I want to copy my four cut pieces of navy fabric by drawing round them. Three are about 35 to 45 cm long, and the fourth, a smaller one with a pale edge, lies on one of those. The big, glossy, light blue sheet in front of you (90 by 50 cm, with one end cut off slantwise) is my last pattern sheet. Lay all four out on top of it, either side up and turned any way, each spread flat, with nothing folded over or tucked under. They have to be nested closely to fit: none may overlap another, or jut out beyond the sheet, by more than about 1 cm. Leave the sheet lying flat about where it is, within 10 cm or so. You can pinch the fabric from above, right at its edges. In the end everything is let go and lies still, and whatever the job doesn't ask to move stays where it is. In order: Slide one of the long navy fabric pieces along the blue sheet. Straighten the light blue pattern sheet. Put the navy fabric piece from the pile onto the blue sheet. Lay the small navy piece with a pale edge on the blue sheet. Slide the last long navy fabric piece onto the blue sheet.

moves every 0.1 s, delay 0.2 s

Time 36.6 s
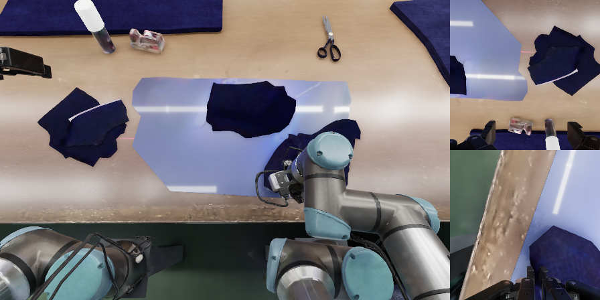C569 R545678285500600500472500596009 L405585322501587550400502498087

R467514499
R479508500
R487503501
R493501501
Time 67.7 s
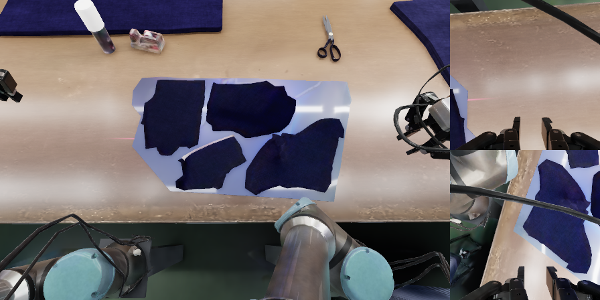C569 R597607293500600500472500596030 L362620333500600500400500509029

done
